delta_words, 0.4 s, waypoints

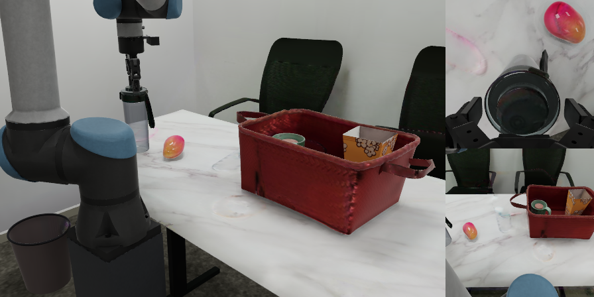R -274 265 1255, 0 100 -1, 32 -1 -95, 85. Camera 470, 0 35 94, 100 0 0

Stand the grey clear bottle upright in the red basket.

R down 14 tipaway 0 open 1
